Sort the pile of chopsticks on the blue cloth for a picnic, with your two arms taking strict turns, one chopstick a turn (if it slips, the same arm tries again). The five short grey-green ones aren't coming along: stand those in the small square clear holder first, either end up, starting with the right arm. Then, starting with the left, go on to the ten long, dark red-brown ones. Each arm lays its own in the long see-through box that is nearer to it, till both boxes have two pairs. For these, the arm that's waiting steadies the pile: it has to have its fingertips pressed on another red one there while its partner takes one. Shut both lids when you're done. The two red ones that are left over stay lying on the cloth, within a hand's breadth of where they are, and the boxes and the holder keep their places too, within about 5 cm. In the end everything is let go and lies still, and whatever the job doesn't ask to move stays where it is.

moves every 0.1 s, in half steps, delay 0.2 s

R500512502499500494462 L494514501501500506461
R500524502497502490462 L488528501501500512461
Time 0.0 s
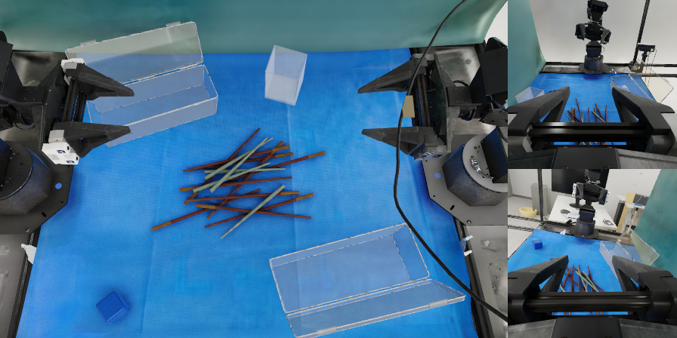C565 R538624331400504499498481598056 L454621329600501503503498400057

R499558506493504473476 L471566505503498526475
R499584508490504461495 L459596508504498539494
R501602510489506449500 L451614509505498549500
R501606512488508446500 L448622513504498555500
R503600510486508446500 L450616513502498557500
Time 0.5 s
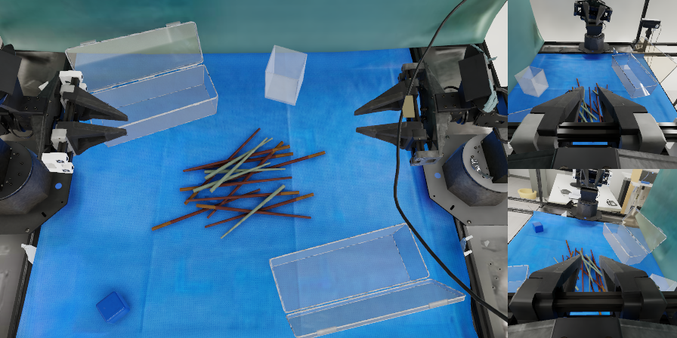C565 R538635332402522500496484599019 L448634329598518503503500400018

R499588510485510448500 L450610513496498556500
R497576510485510450500 L457592510493498552500
R495568510487510452500 L463580506489496545500
R495546508490508465500 L478552502491498531500
R493526505492506477500 L488530501496500520500
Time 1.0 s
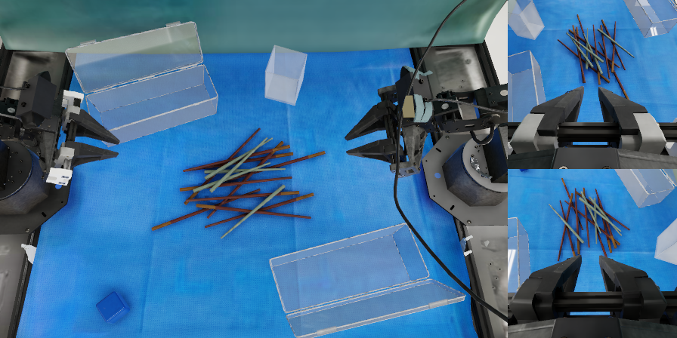C565 R540659334421561501498495600019 L438657332583556504504502400018

R492506503495504491500 L496514504497498510500
R490492501 L500506504
R492488501
R490484501
R490484501 L502498502
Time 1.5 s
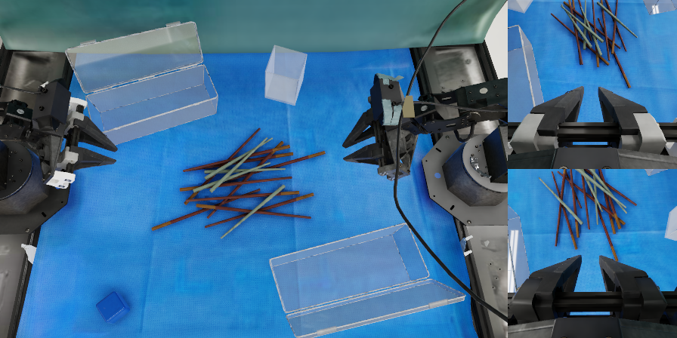C565 R540666335431573501501499600019 L436663331576565502504499400018

R490486501
R492488501 L502498502
R496492500 L502498502
R498496500 L502496502
L504494500
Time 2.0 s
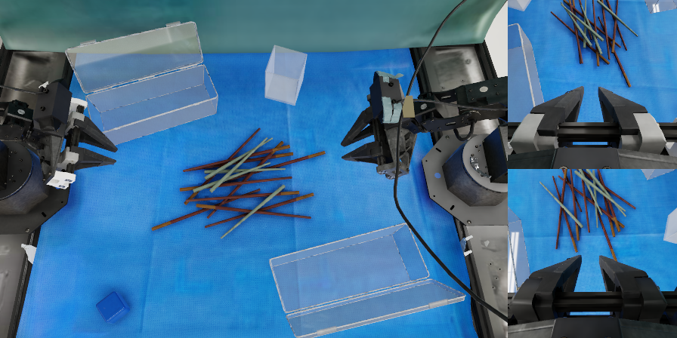C565 R539665335430572501501500600019 L435663331575566503504499400018

L504494500
L502496498
L502496498
hold
hold
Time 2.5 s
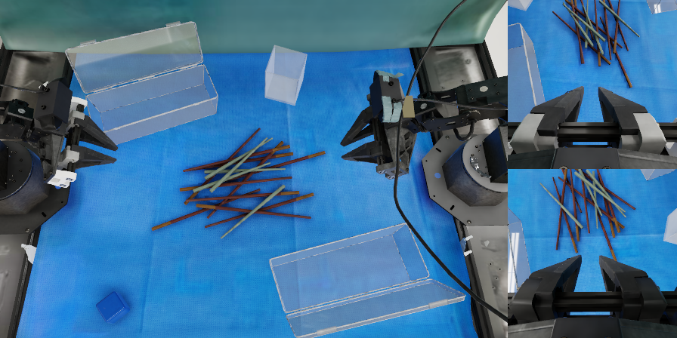C565 R539664335430571501501500600019 L436663332575566503505499400018

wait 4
R492504499503496492500
R482508496503494488500
R458518494507486475500
R439528490510478463500
R423536486513470457500
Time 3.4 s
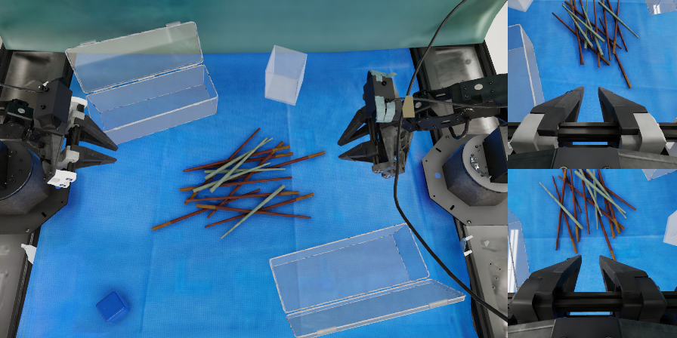C565 R536665335433575501499499600019 L436663332575566503505499400018

R416538481513466455500
R408540478513462457495
R404540478512460459495
R398542477512458461500
R394540475512458463500
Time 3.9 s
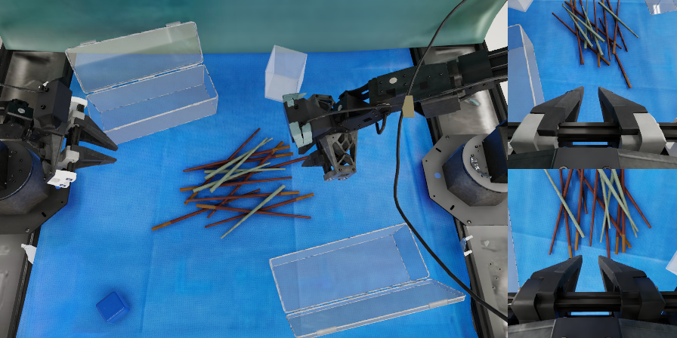C565 R518672333460592496475493597016 L436663332575566503505499400018

R386542474510454465500
R380542473509454469500
R382540474509454473500
R384534474508456479500
R408522476505464486500
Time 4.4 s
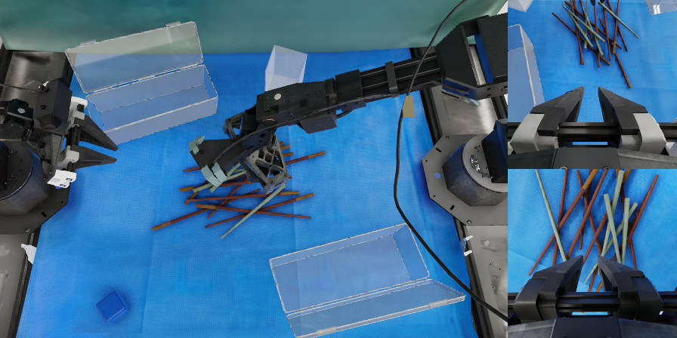C565 R493683330488599496444497583015 L436663332575566503505499400018

R434512479503472492500
R465496484500484498500
R485488488500492500500
R497482488
R499482488
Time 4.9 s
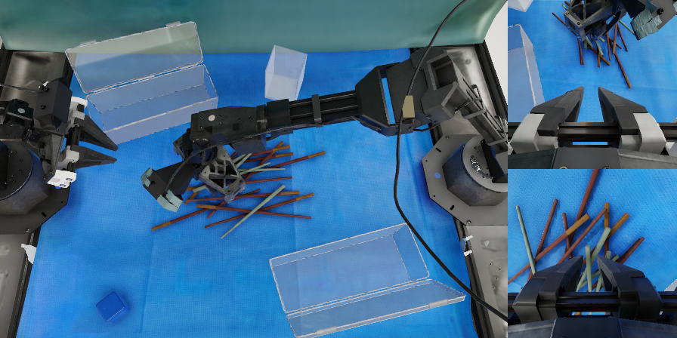C565 R476690328499600498429501570015 L436663332575566503505499400018

R499482488
R499482488
R499482490
R498484496
R498486498
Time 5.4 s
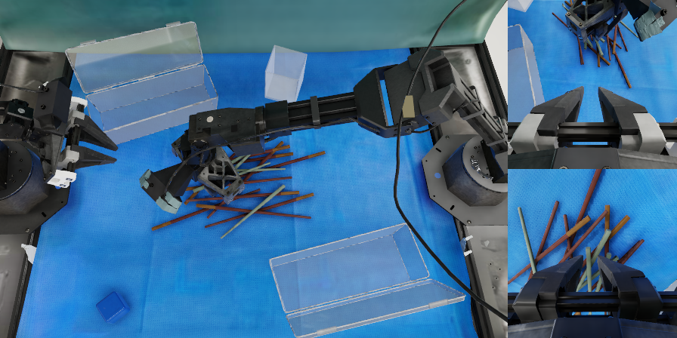C565 R476690327499600498428501569015 L436663332575566503505499400018

R500486500
R498488500
R500490500
hold
hold
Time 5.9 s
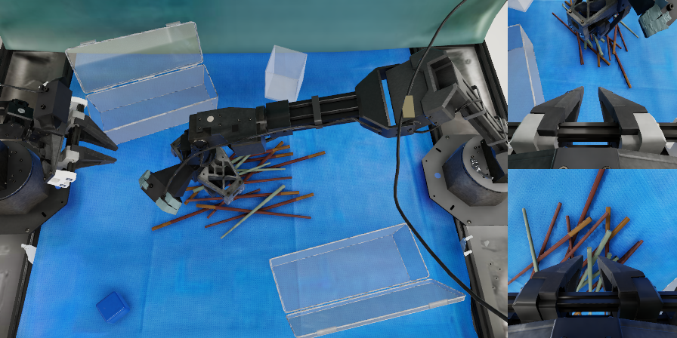C565 R476688326498600498427500569015 L436663332575566503505499400018

hold
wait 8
R504508498
R510512497
R507522495
R501526490
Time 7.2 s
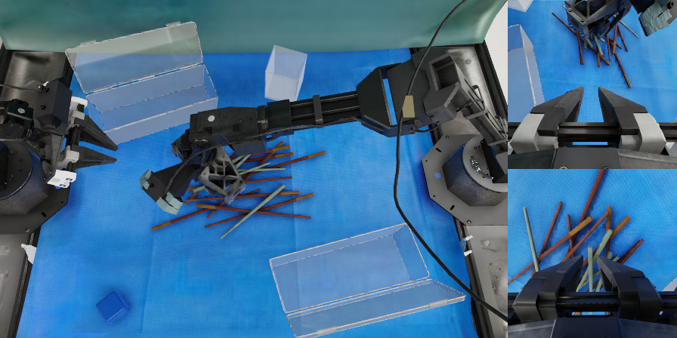C565 R477689326498600497427501569015 L436663332575566503505499400018

R495528493
R491528493
R492526495
R494526495
R494518495
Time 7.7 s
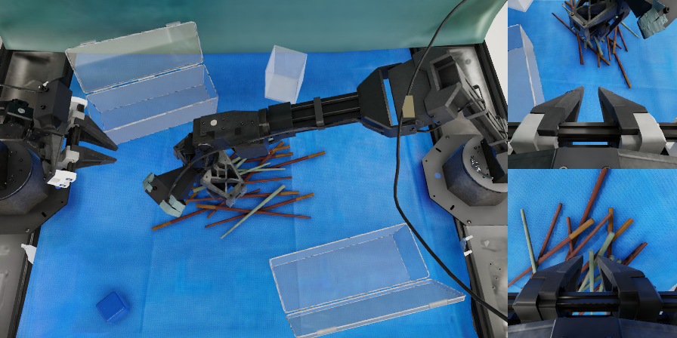C565 R477691326497600497427500569015 L436663332575566503505499400018

R494516495
R494516495
R496518496
R496512496
R498506498
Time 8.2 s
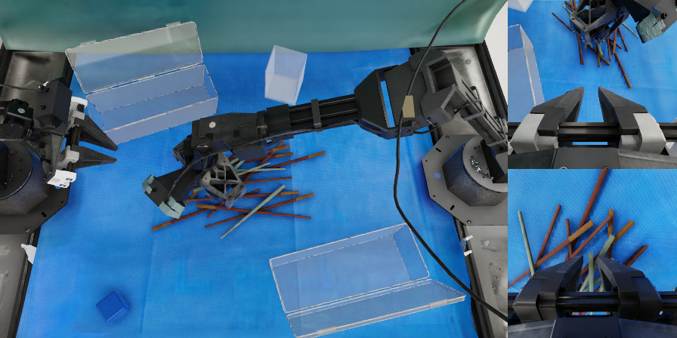C565 R476693326498600497427500569015 L436663332575566503505499400018

R498504500
hold
hold
hold
hold
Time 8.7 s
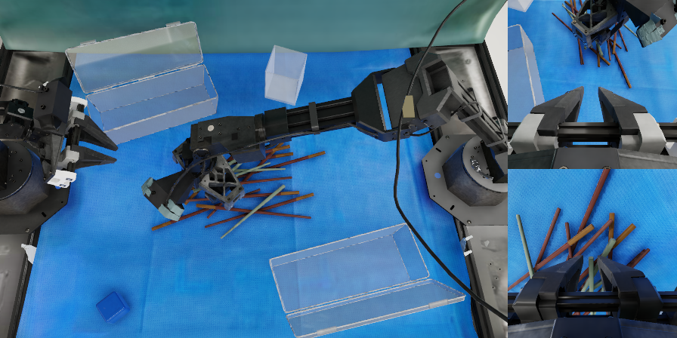C565 R476694325498600497427500569015 L436663332575566503505499400018

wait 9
R500502500500502500486
R500500498500500502486
hold
hold
R504500500
R504496498
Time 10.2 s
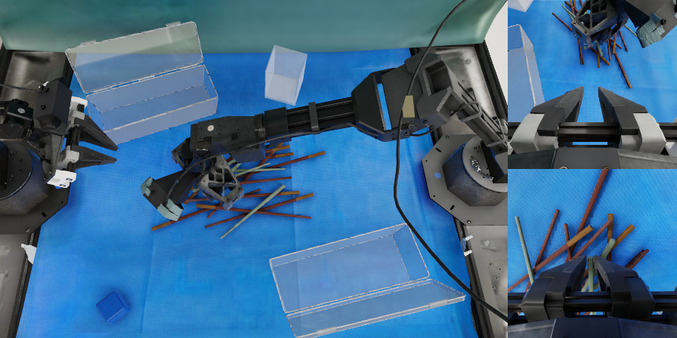C565 R475694325497600497428500569005 L436663332575566503505499400018

R504490498
R504472500
R504454500
R498434500
R490414501
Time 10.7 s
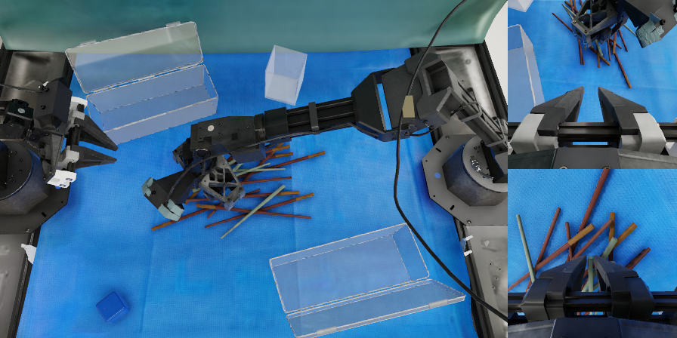C565 R477694325499600497428501569005 L436663332575566503505499400018

R488424499499500506496
R488442501499500506496
R490458501499500508496
R490466501499500508496
R490470501499500508496
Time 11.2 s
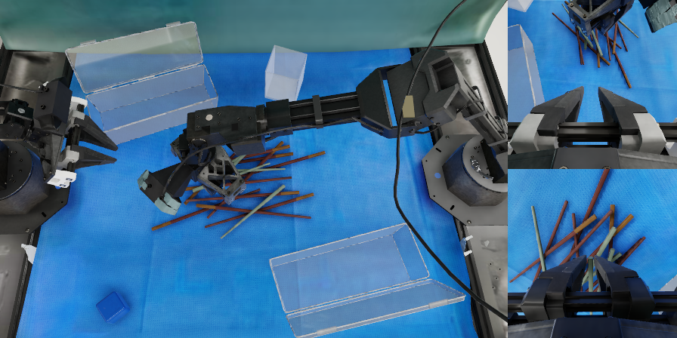C565 R477686325501600497427502569005 L436663332575566503505499400018

R492474501
R492474501
R492474501
R494480499
R494484499
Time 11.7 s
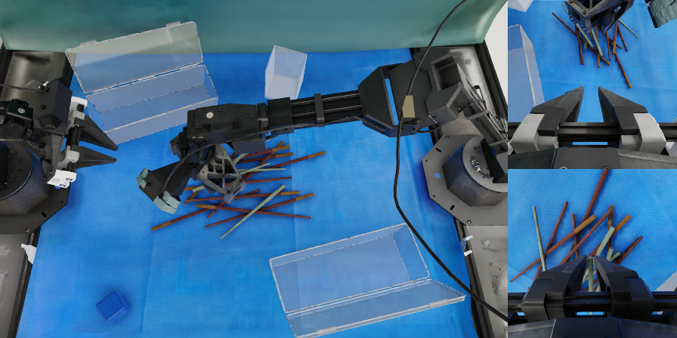C565 R477684325499600497427501569005 L436663332575566503505499400018

R498494500
R498496500
hold
hold
hold
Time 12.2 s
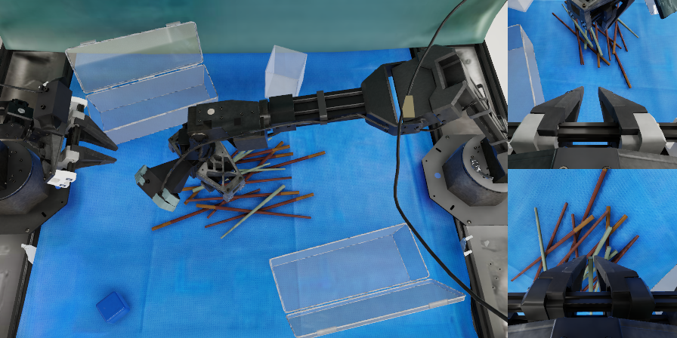C565 R476682325498600497427500569005 L436663332575566503505499400018

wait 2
R503492512502506502496
R508484519501512506496
R522466543505526515496
R533456564504536523496
R540446583505542529496
R543446587505544531496
R544450583503544532496
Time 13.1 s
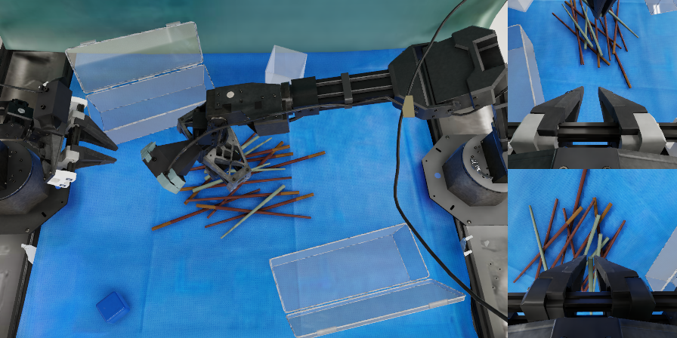C565 R478673331484599500438490578005 L436663332575566503505499400018

R542450579500542534496
R542454579500540536496
R542456579500538536496
R542460579498538538496
R540462579496536538496
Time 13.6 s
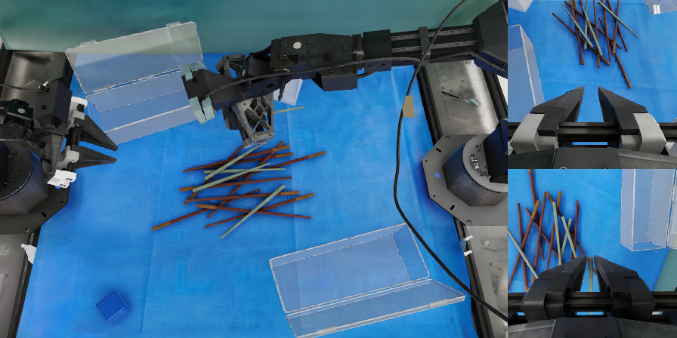C565 R486656347457590510472476593005 L436663332575566503505499400018

R540462579496536540496
R540464577496534538496
R538464576494532540496
R538466576494532540496
R540470581492532541496
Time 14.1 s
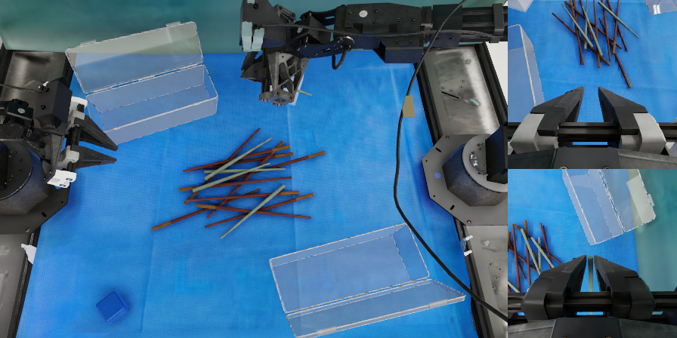C565 R493641363433570523506474596005 L436663332575566503505499400018

R540478581492530539496
R539494585490530539496
R541506589488530541496
R544520593486528541496
R546522595486526541496
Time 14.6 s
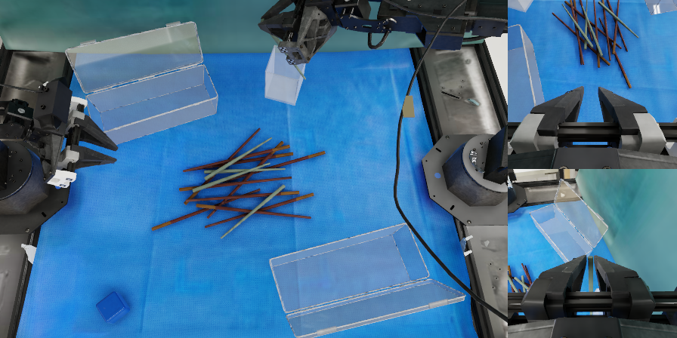C565 R502628380419544538536487592005 L436663332575566503505499400018

R548522598484522541496
R546522597483520543496
R539532585486514533496
R531544570485508527496
R516576538487502513496
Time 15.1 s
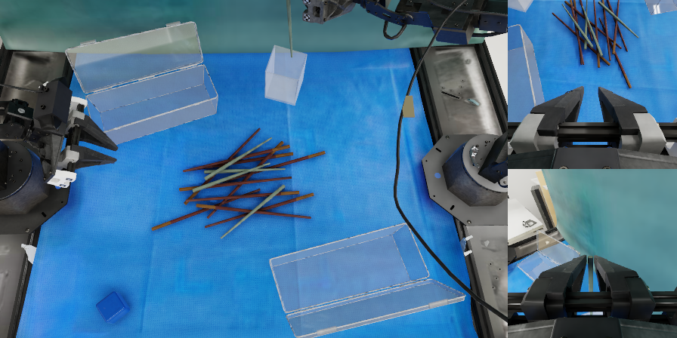C565 R512622400415516551553513584005 L436663332576566503505499400018

R506598515488500501496
R498622496488498495496
R497632490491500493496
R497638486491500493496 L506504503499500508500
R496638481491500491496 L514506505497498514500
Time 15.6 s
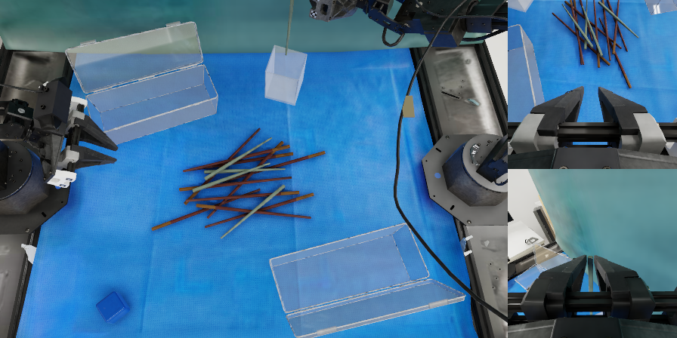C565 R516630407415507552552522582005 L436663332576566503505499400018

R498626480493500491496 L533514512491494529500
R498616480493500491496 L546522517486490541500
R500594482491500493496 L564528523483488548500
R502580484491500491496 L573532528483486550500
R501564488493498491514 L591536536483482548500
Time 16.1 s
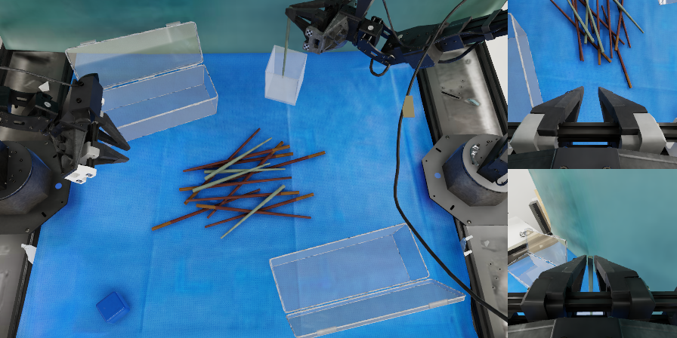C565 R515647405416507553553522582005 L442665333562578501508494401018

R503556488493498491514 L600540541485480549500
R503540492493498491510 L614540546487478545500
R505528494493498491500 L620542549490476541500
R526506487493498491500 L624540549494476534500
R546488479493498493500 L625538551497474530500
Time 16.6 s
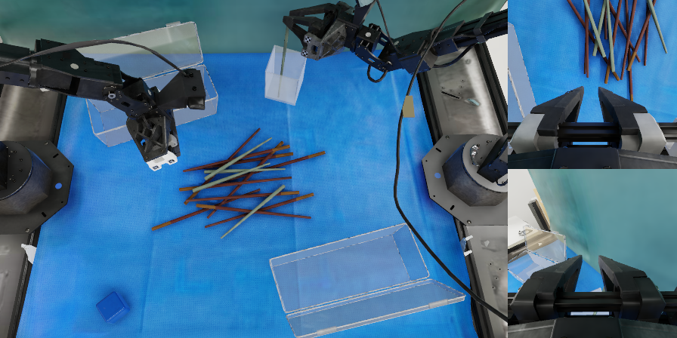C565 R515650404416508553554522581018 L464675340528596496526488404018

R575502460495502485500 L625536551501474524500
R588526445496504477500 L625534551504474521500
R577554434498502462500 L620528549506476515500
R561570432497500449500 L614522546509476509500
R546582426494494441500 L581506535508482505500
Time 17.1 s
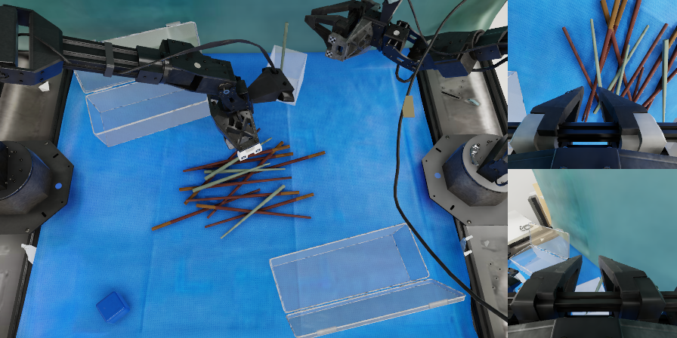C565 R527643397417512554555517581018 L492687350507600498547495412018

R540586422491490437500 L554492520506490501500
R542586422486484438500 L527480509504496496500
R544588422482482440500 L514472503
R546584426482478440500 L506472503
R544584426480474442500 L506472503
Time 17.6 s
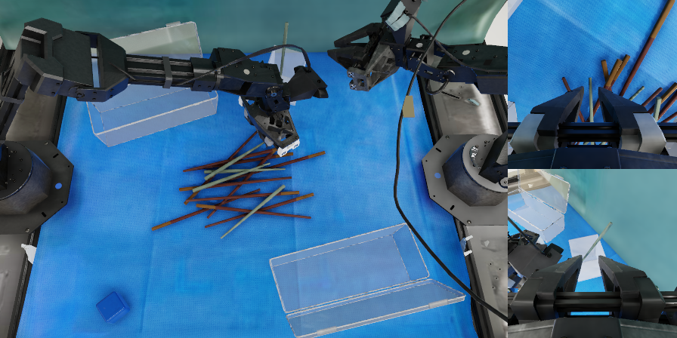C565 R537651382424542550553496585018 L505693355501600501555500417018

R542578428473470447500 L506470503
R540570430465472452500 L506472501
R531556439464478460500 L506470503
R529552451468480464500 L506472503
R521542470476488475500 L506476501
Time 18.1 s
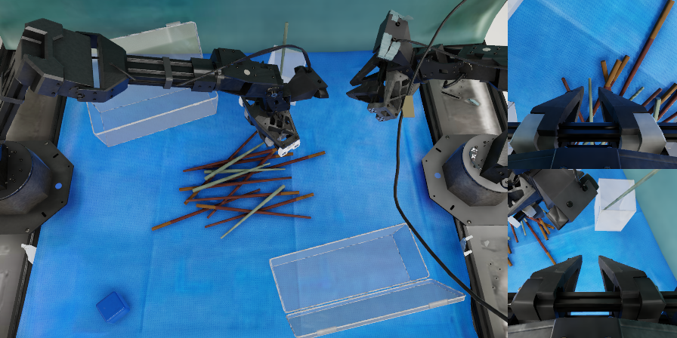C565 R546662367437573527530491595018 L505693355501600502556501417018

R514534485484494482500 L504484500
R507530495489500487500 L502492500
R502528498491500489500
R502528502493502491500
R502528500493502491500
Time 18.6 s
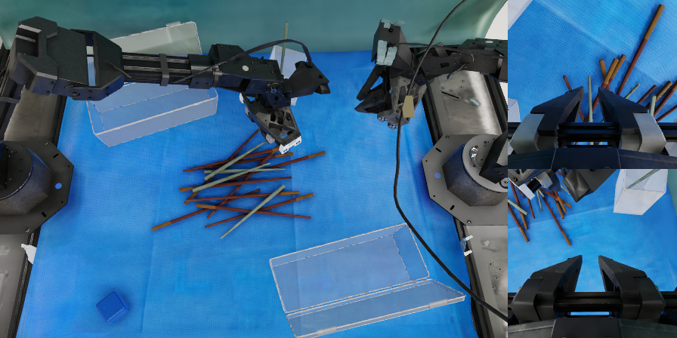C565 R549665361443581514521498598018 L506690356503600502556500417018

R504526502493502491500
R502520502495502493500
R502512502
R502508500
hold
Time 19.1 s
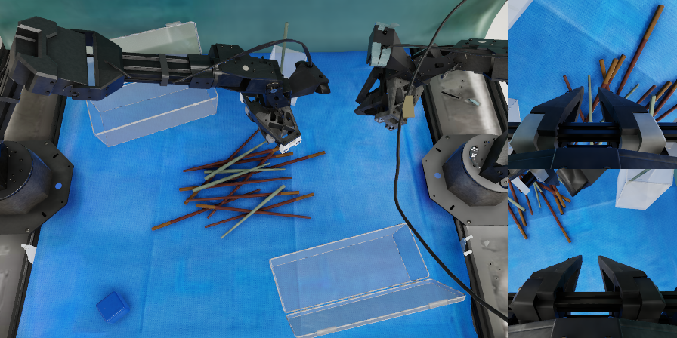C565 R549668361446583512521500598018 L506690356503600502556500417018

hold
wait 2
L491506507
L482512514
L482524514
L484538514
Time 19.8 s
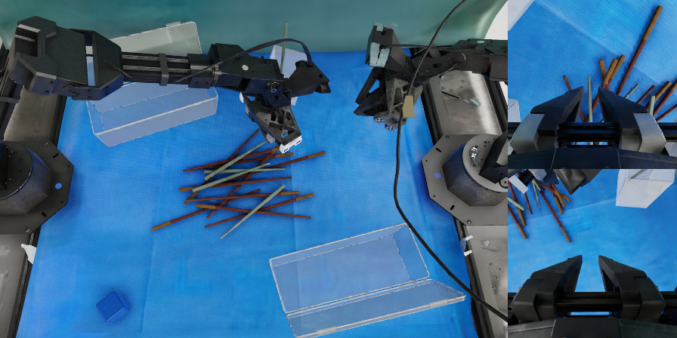C565 R549668361446584512522500598018 L506689356504600502556500417018

L495536508
L502536498
L498536496497500506500
L496532498497498506500
L496526498
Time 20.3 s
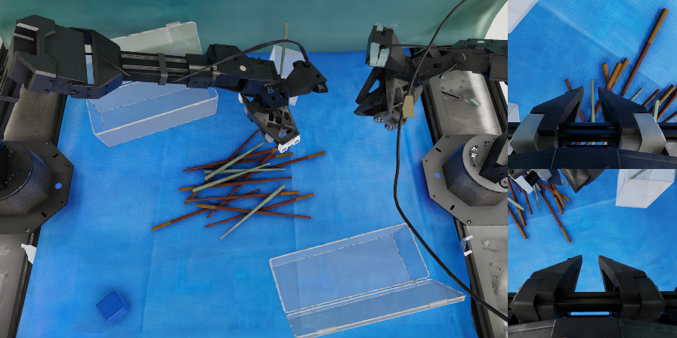C565 R549668361446584512522500598018 L506692357506600503556499417018

L494526497
L494524497
L494524499
L494518501
L496510500
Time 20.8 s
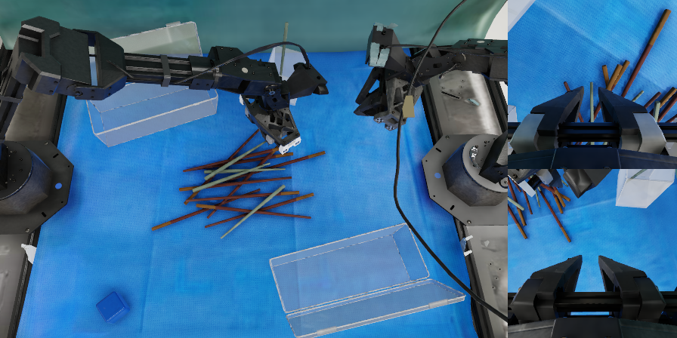C565 R549668361446584512522500598018 L506693357505600502556499417018

L498506500
L498504502
hold
hold
hold
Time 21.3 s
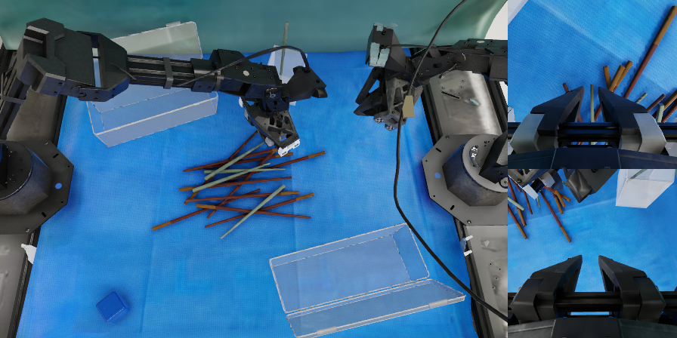C565 R549668361446584512522500598018 L506695357503600502556500417018

L500500500500500500482
L500500500502500500482
L500502500502502500494
hold
hold
hold
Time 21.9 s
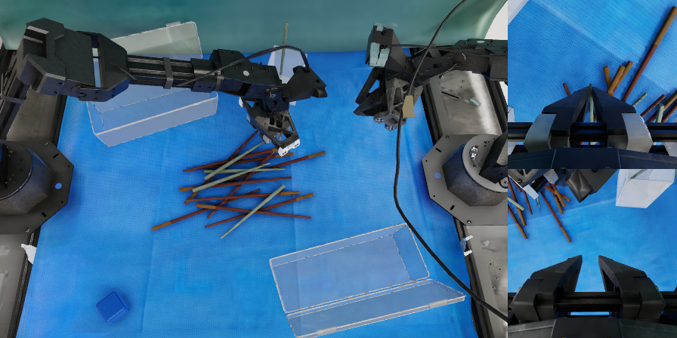C565 R549668361446584512522500598018 L506695357503600502557500418002

L500494500
L498490498
L498472498
L500454498
L504434498
L508416499
L508426499
L508444499
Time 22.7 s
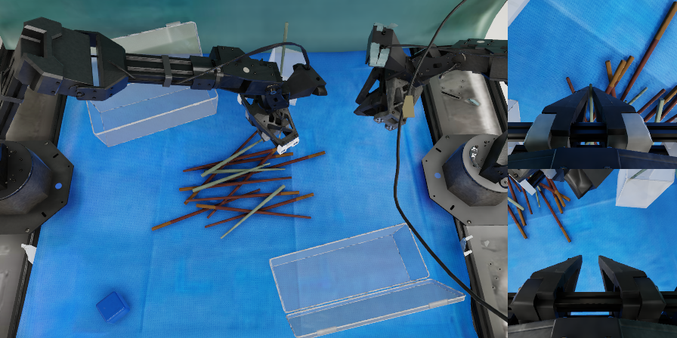C565 R549668361446584512522500598018 L505691357501600502557501418002

L506464499
L506468499
L506472501
L508472499
L508472499
